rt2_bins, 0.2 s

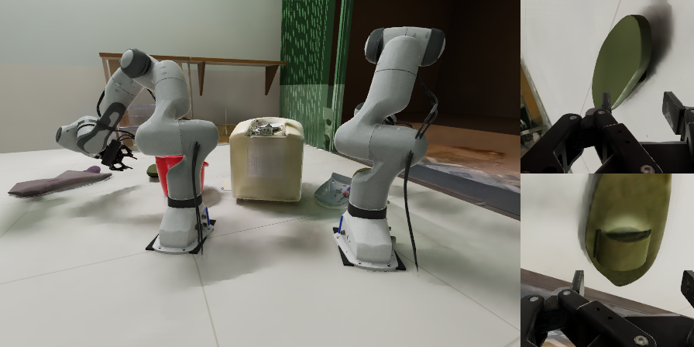R 606 -469 123, 45 -26 -85, 50 86 0, 88. L 408 766 112, 73 -39 -56, -48 29 -83, 50. Camera -761 -46 485, 94 11 -32, 12 -99 0

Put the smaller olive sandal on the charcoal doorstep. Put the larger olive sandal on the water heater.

0 140 122 104 128 128 128 0 131 113 116 128 128 126 110
